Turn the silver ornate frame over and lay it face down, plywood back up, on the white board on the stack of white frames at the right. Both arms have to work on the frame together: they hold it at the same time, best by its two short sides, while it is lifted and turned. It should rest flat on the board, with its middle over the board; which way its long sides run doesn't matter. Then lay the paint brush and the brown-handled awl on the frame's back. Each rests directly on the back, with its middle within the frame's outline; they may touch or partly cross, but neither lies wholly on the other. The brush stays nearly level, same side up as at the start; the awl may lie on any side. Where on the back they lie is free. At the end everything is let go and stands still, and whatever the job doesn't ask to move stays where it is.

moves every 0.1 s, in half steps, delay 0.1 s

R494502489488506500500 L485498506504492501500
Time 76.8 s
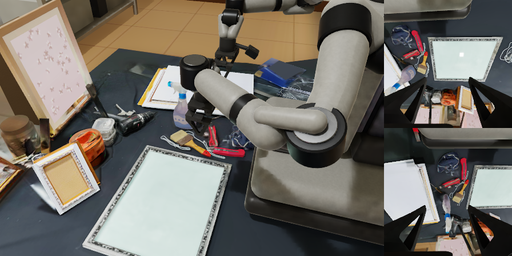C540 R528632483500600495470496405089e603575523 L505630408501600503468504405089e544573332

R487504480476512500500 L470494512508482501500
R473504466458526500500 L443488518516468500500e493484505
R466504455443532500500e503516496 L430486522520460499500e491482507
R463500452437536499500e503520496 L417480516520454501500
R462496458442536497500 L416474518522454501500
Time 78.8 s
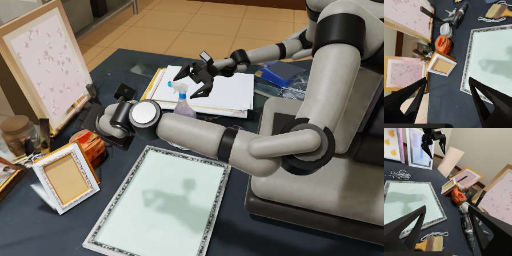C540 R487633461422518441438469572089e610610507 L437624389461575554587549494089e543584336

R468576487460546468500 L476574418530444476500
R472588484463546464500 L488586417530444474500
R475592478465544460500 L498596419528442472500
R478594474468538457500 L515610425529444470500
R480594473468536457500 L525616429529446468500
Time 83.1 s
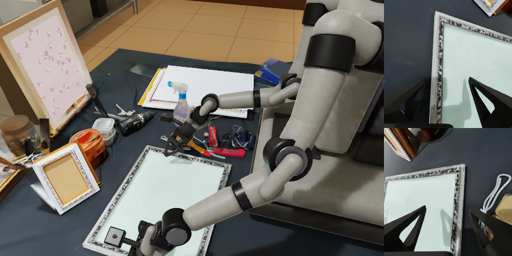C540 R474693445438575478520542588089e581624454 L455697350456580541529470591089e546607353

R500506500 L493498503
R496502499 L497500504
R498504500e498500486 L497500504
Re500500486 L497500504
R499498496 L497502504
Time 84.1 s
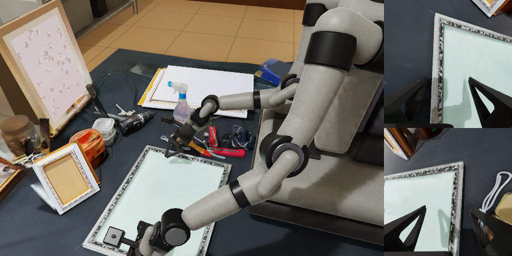C540 R474695446438575479520542589089e581624452 L455697350455580541530470591088e544606355

hold
R499500496 L500500502
R498500490 L501500506
R495498481 L502500514
R498500475 L501498518
R497498477 L513510520
R497498479 L515514518
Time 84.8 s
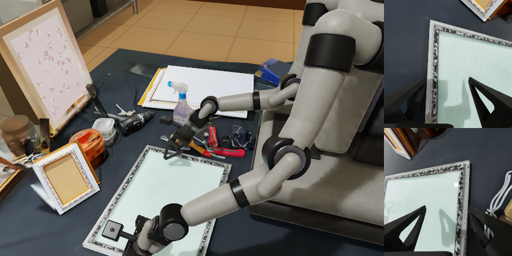C540 R473694442438575479521542588089e580624451 L453696354454579541530471591088e546607354

R496498473 L517512521
R495498467 L516512527
R496494461e496496475 L517514537
R494494457494496501500e496496473 L516514539505502495500
R493490454490496502500 L517514545507502495500
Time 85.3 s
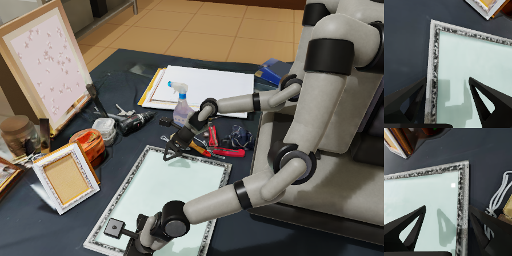C540 R473695442438577484523537590090e579623448 L453696354453580537528475592089e549610353

R491490450489494504500 L517514551509504495500
R492490446489494504500 L516514555509506495500
R492490444490494502500 L518514557511506496500
R492490444490492502500 L516512557511506496500
R492488442488492502500 L517512561513506496500
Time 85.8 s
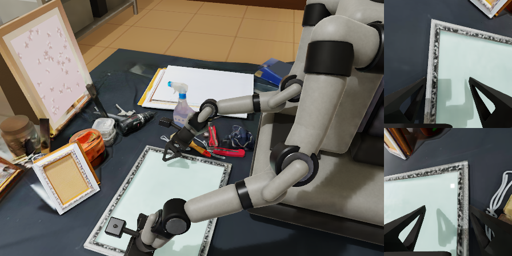C540 R473695442438577486524536590091e579623447 L454696354452581533527477594090e550611353

R492488442487492504500 L517512563515506496500
R491488440487492504500 L517512565515508496500
R491488440487492504500 L515510565515508496500
R493488440488492502500 L515510565515508494500
R493488440486492502500 L515512565517508494500
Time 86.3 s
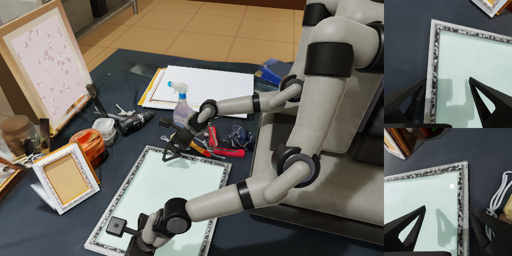C540 R473695442438577487525535590091e579623447 L454696354452581532527479594090e551612353

R493488440485492504500 L515510565517508494500
R493488440485490504500 L515510565517508496500
R493488440485490504500 L515510565517508496500
R493488440485490504500 L515510565515508496500
R493488440485490504500 L515512565515508496500
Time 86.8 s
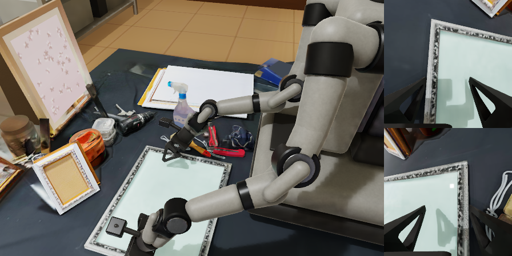C540 R473695442438577487525535590091e579623446 L454696354452581532527478594090e551612353

R493488440485490504500 L515512565517508496500
R493484440485490504500 L515508565517508496500
R493480438483490504500 L514504567517510494500
R491470436483490504500 L514496569517510494500
R490460434483490506500 L512488571517510496500
R484446433483490508500 L505476574516510498500
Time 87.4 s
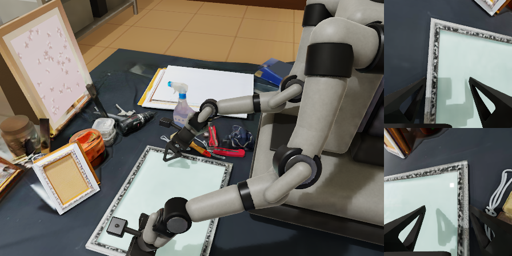C540 R474695442439578486525535590091e579623446 L455696354453582533527478594090e552612352

R480436432483490508500 L501470575518510499500
R474422431478488509500 L499460577520510499500
R470412433476486511500 L494450578520510499500
R463400434474482512500 L486438583522512499500
R461392434472480512500 L481432586523512497500
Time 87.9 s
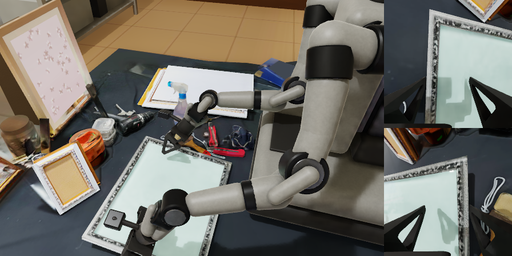C540 R473685443439578484525538589092e580623445 L455688355454583533526477594091e554612349

R457386435469476516500e476484496 L471422589524514500500
R449380436467476519500 L459412595528516504500
R449382438469476520500 L457410601531518509500
R451382438468476522500 L461414601531518511500
R451378436468474526500 L461414601532518513500
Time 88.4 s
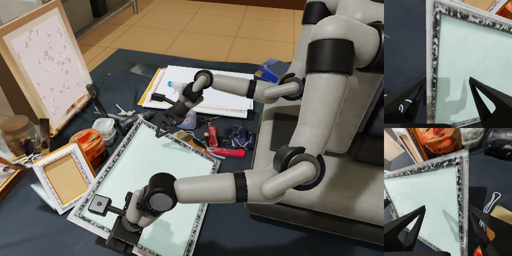C540 R467668445437572471515547587092e576621448 L447673356453581537528474592091e550607347

R455382437468472526500 L460412605534520515500
R459382435472472526500 L458410605534522519500
R461376434473472528500 L458406605535522523500
R477380426477474529500 L469410598534522529500
R490386422483476530500 L481414598533522533500
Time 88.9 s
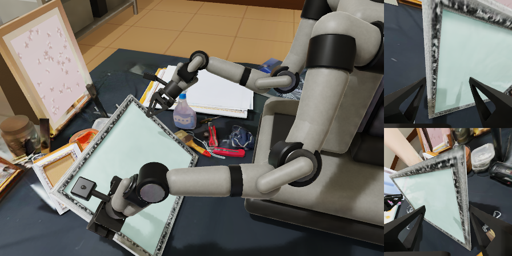C540 R459649448430560461500555584092e573619454 L438657360444570545536471589091e549605347

R516404409488478528500 L513434591529520533500
R537420398488478527500 L536456580528518530500
R558444393486478524500 L555472575528520528500
R569456391486478524500 L570490571527522524500
R550462398485478518500 L553488579524524518500
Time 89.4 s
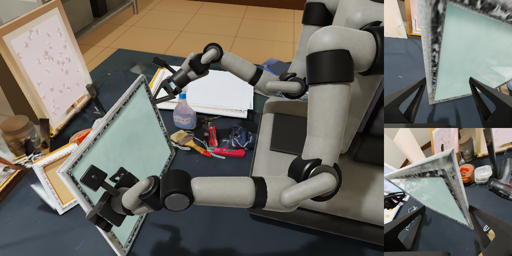C540 R463636447422550463491550586092e580624454 L438646359429550550544475586091e559612345

R550476398485476516500 L553494581524524516500
R535478404484476512500e532512505 L540494585523524509500e531522511
R552488397484476512500 L553502577522524513500
R543488389482472511500 L545504580521524509500
R533482374478468509500e527508510 L532506555514516504500e523514508
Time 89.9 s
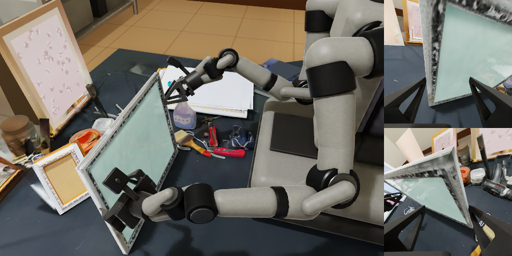C540 R473636446417544467489544589092e593630454 L447646359424536555550477584091e571619345

R546486394482472509500e538510516 L548508572518522505500
R571492391486472512500 L568510571520524513500
R564492394484474510500 L562508570521524511500
R566494395484474510500 L564510570521524509500
R573496394486474510500 L569510569519524511500
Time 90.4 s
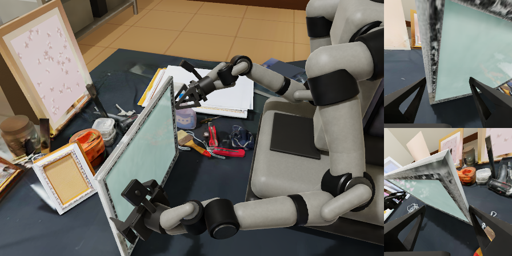C540 R481636441414539466484542589092e604632456 L454647354421528554551481584091e580622345

R570494395485474508500 L567512569519524511500
R560496400485474506500 L556512573517526509500
R557496403485474506500 L552512572517526509500
R555494405485474506500e544498519 L550512572517526507500
R548494408483474506500e536496519 L544512573516526504500
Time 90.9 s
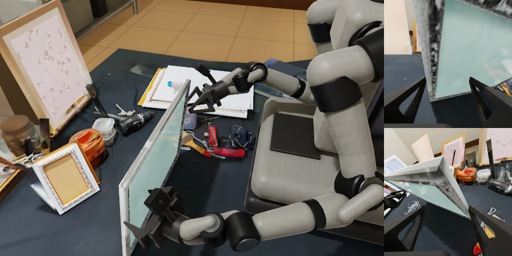C540 R493636438412534467480538590092e617633458 L463647351418516555553484583091e589625347

R542492411483474504500 L537510574514526502500
R537490413482474501500 L533510576512526500500
R537488415482476501500 L531508575512526500500
R537484415482476501500 L531506573510526498500
R535482416482476501500 L531504573510526498500
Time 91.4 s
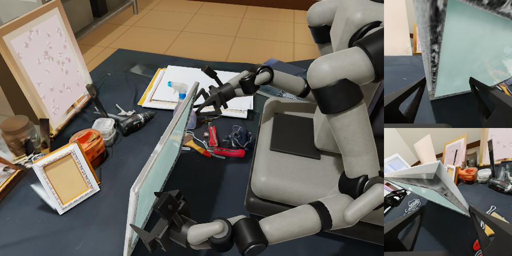C540 R497637436412533466479536591092e622633461 L466648351418512556554484583091e592626348

R533482418482476501500e512496516 L531504573510524498500
R530480420482476501500e509496520 L529502573510524498500
R526480421482476501500 L525500575510526500500
R522480422482476501500 L519500576510526500500
R519480424481478503500 L517500575510526500500
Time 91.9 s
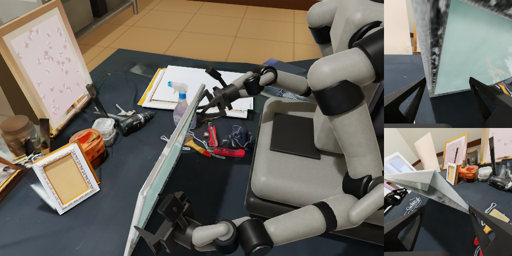C540 R500638435412534465478537590092e625632463 L469649350418513556554484583091e594626348

R519480426481476503500 L517500575510526500500
R519480426481476503500 L515500575510524500500
R519480426480478501500 L515500575510524500500
R517478426479478503500 L515500575510524500500
R517476426481478503500 L515500575510524500500
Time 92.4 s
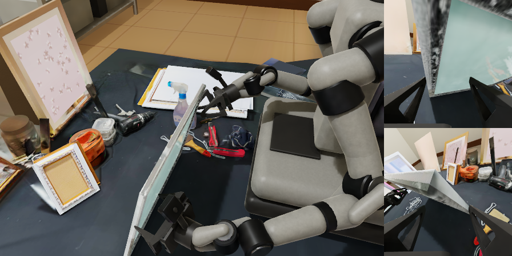C540 R501638435412533465478536591092e625632464 L469649350418513556554484583091e594626348

R515476425481478503500 L515500575510524500500
R515476425481478503500 L515498575510524500500
R515476425481478503500 L515500575510524500500
R517478426481478503500 L515500575510524500500
R515464425480478501500 L515482573509524497500
R515450427478478499500 L517464573509524495500
R515448427478478497500 L515458573507524495500
R513448427478478499500 L511456572508524499500
R513456429478478501500 L509464572508524499500
R513464427478478501500e486500498 L510470570508524499500
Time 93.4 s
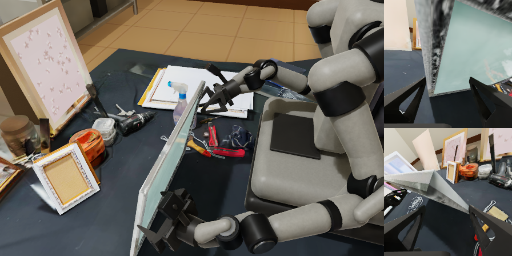C540 R501634435414537465480539590092e623633462 L471646349419518556552479583092e596625347

R513470429480478499500e486500498 L510476570506524499500
R512474431480478497500 L509476572508524499500
R506478434480478499500 L501476573508524501500
R501480437481478503500 L495478576509524505500
R499482437481478503500 L490478577509524505500
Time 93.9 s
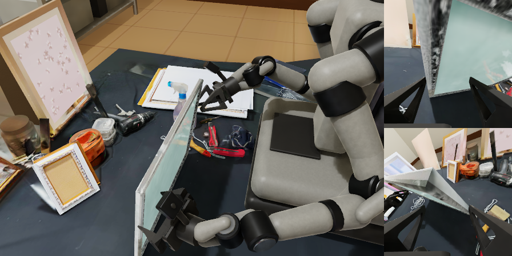C540 R500633435415539464482542589092e621633461 L471647349420522556551478583092e596625346

R502486434481478503500 L493482574509524505500
R504484434481478505500 L495488572509522505500
R504486434481478505500 L497492572510522503500
R506486434481478505500 L499494573510522503500
R508482432481478505500 L503494571508522501500
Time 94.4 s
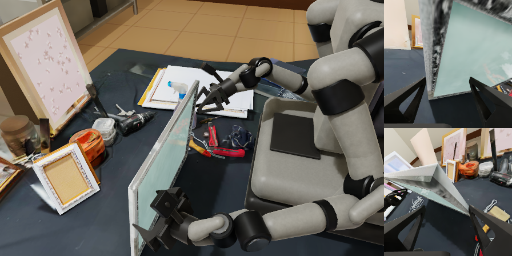C540 R498636436416540464482542589092e619633462 L468647350420521556552479583092e593625346

R510480431481478503500 L508494570508522501500
R512480433483478504500 L510492570508522501500
R512478433483478504500 L510492570510522501500
R512478433481480503500 L510494570510522501500
R512478433481480503500 L510492570510522501500
R512478433481480503500 L510494570508522499500
R510478433481480503500 L510494570508522499500
R510478433483480504500 L510492570510522501500
R512478433483478504500 L510492570510522501500
R512478433483478504500 L510492570508522501500
R512478433481480503500 L510494570508522501500
R512482445481480503500 L508496556510522501500
R510486457481480503500 L504498541510522500500
R510490473483480504500 L501500522508520499500
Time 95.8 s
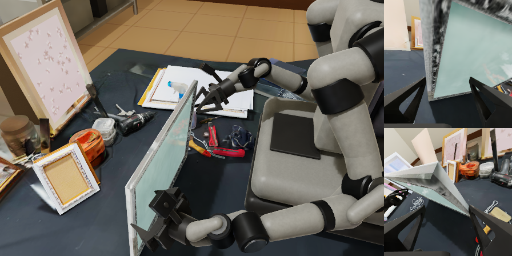C540 R498636436415539463481542589092e619633462 L467647350420520557553479582092e592625346

R510496487487482504500 L495504503506516499500
R515498496491486503500 L493504493504512499500
R515498506496492501500 L490502486502508500500
R497482520510486498500e471490556 L481480463491516503500
R481466530523478493500e433482581 L472462445481526503500
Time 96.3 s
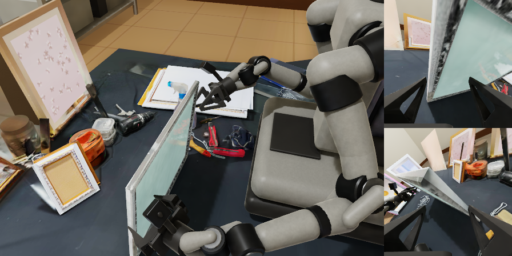C540 R499635436418534453472548583090e620633465 L466648348426518564560476576089e588623344

R474456541535476495500 L466438455473532506500
R484458540535474495500 L468424471470534510500
R492484525535470493500 L479422489471534508500
R489500517535470493500 L487426492471532506500
R490500511538472492500 L492436501471534506500
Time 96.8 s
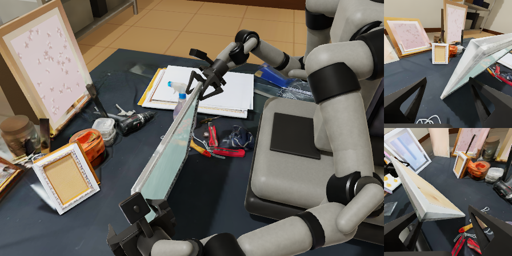C540 R497628443432551447456530585090e605626485 L461636340443528577578490561089e575611333

R493488509538472492500e431414583 L492446501471534506500
R489470506537472493500e424402578 L493454507471534506500
R489464508539472494500 L493458509471534506500
R484466498539472494500 L492464511471534506500
R484470485537472493500 L494470511471534506500e458430482
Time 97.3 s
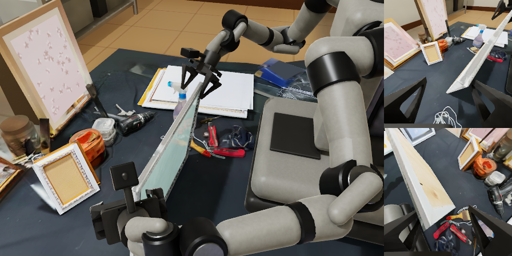C540 R496625443451572450437510577090e588606502 L460625341465545582593505536089e566599327

R478480474537474493500 L496476514471534506500e460428484
R472480459535472495500e413384485 L496480512471534506500
R476482446535472495485e414384467 L500482514471534506485
R478478442535472495485 L508486515473532506485
R491484450533470495476 L512494512473532506476e479444495
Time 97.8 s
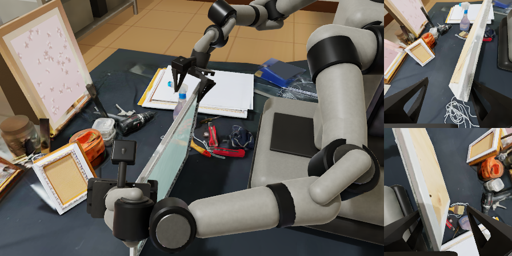C540 R492623433470590468418493557078e567578500 L461622346489565575599514502078e556585325

R499494469533470495484 L517504507471534506485e479442495
R500502490535472495483 L512500500471532506484
R495500493535472497493 L503492496473532508493
R500494488520482501476 L506492499485520506476
R503492490508494503480e496472487 L512500504498506502480e501460490
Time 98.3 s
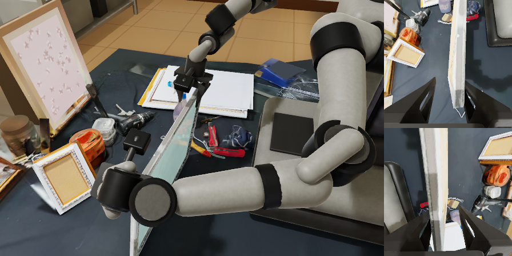C540 R494625427482598487407487534050e557558489 L465624347505580559595515473050e551576325

R511498496500500500460e502488500 L519506497500500500460e509452483
R514500498500500500472 L518500485496500499472
R506500501500500502485 L504486484495500503485
R504500501502500502485 L498488490497498504485
R502498502502500500485 L495490493500498502485
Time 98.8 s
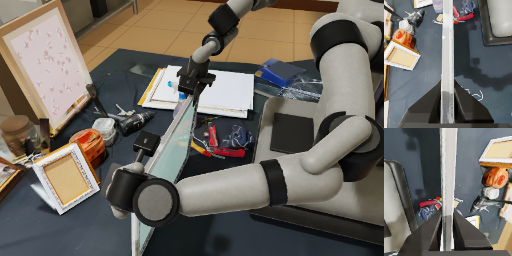C540 R495624425481598489406486531016e556556488 L469626348509581558594513468015e552571323

L493490493
R501500504 L493490493
R501500504 L491488493
L493486493
L493488493
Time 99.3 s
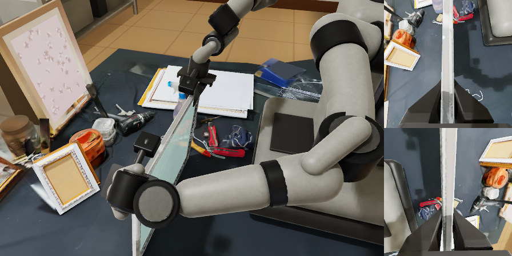C540 R496624425481598489406485531016e557556488 L469626348509581558594513468015e553570323

L493488493
L493488493
R499490506501500504490 L490478497499498508490
R497480508503500509490 L488468498502498512490
R494466515508502517490 L485454508505498521490
R494456523510502526490 L482448515508498527490
R497460534514502530490 L482452524511498534490
R500468538513500532490e520488529 L486458528511498536490e513432492
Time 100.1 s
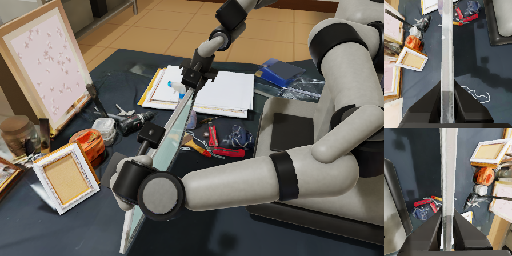C540 R495617428468595494409471530016e558555491 L468620351498578562591527469015e555564321

R502474541513500532490e524490532 L491468531511498536490e510430498
R505478545513502532490 L493470535511498534490
R501472545513502536490 L488460537510498538490
R501472547515502537490 L486454538512500540490
R506472554515502537490e535506538 L491460547512500540490
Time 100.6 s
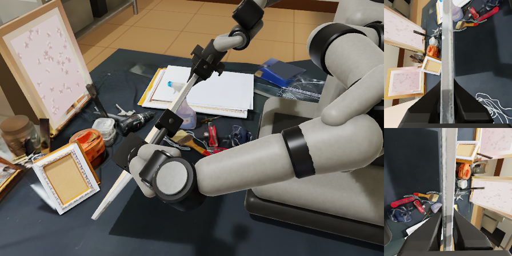C540 R495611437442581503422443526016e564557499 L467614361476567570578556473015e557551320

R511474562515502537490 L494464556512500538490
R518474584515504537490 L499460575512502538490
R520472598515504537490 L500456591512502538490
R525474613514506530490 L502458606511502532490
R531476618511508524490e604482560 L505464612510504526490
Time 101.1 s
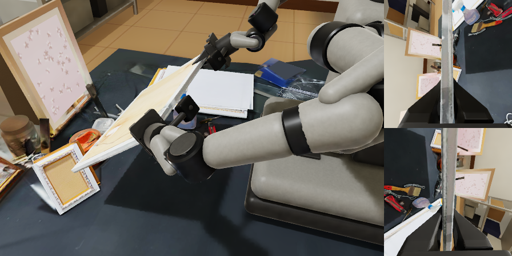C540 R499606454421560513443420519016e578556510 L469608379460550577557579479015e558546321

R533476620509508518490e613474553 L509466617509504522490
R534484622506508513490 L507470616508504517490
R536488625505508509490 L509476617504504511490
R536484627505510507490 L510478621505504507490
R538484627505510505490 L510480619505504505490
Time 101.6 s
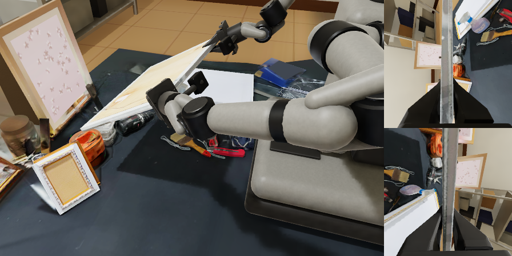C540 R508604481416551518452414519016e603547520 L473605408459543580548585478015e557554321

R536482625506510503490 L510480619505504505490
R536482627506510503490 L510480621505504505490
R536482627506508503490 L510476621505504505490e465592547
R538480627506508503490 L512472623503504505490e459574561
R538478625506508503490 L510468623501504504490
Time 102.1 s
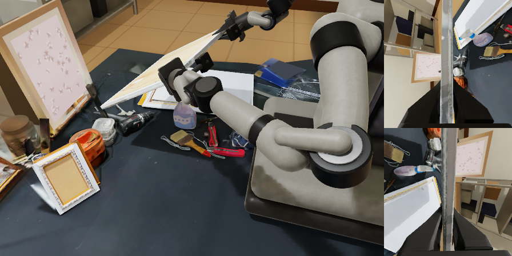C540 R518605508418553522452416523016e625535517 L479606437464544582548584476015e551579327

R536476627506508503490 L508466623503504505490
R536476625504508501490 L508468621504504503490
R538478625504508499490 L508470621504504503490
R540478625504510499490 L510470621502504502490
R542480626504510499490 L512470621502504502490
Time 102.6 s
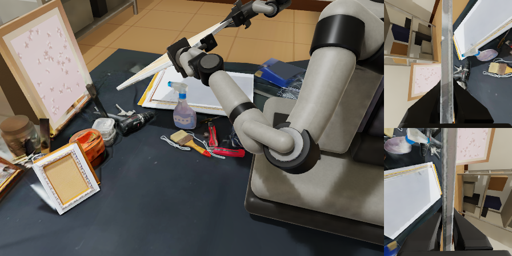C540 R526604532420555525451417526016e635529513 L484606463470546583548583472015e542592344

R542482624502510498490 L512470621500504502490
R544480626502510498490 L512470621500504500490
R544480624502510498490 L512472619500504500490
R546482624503510496490 L514474619502504500490
R548484625503510496490 L516478620500504500490
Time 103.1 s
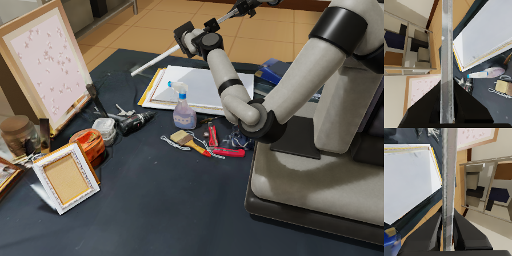C540 R535603558424558528450419531016e636528512 L490605492476550584550580467015e534595369

R550488623501510496490 L517482618500504498490
R551490621501510496490 L517484618500504498490
R551498617501510494490 L519492614498502498490
R555506616499510494490 L522496612498502498490
R556528597497508491490 L526518595499502496490
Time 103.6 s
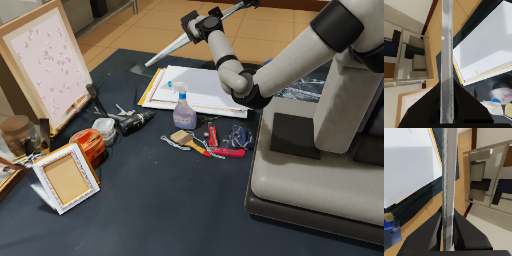C540 R546604585428563530448423536016e631531515 L496607521484553583552576461015e533592396

R561546582498508490490 L529536579497502493490
R554570546498506490490 L526562540497500493490
R548582519498504490490 L525576510497498493490
R534580505499502494490 L511580494
R527574508499502494490 L507568497500498498490
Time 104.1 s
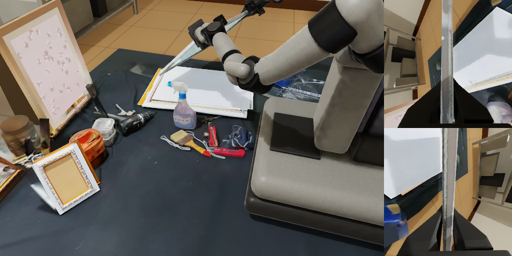C540 R556621597435570528443430542016e623542521 L505623535490560580557569455015e538591411

R522554513 L496550499
R517538519506502499490 L490536502506496503490
R517514523508504501490 L487518504506496503490
R517504523506504499490 L487504506506496503490
R515498520506502499514 L487498504504496503514
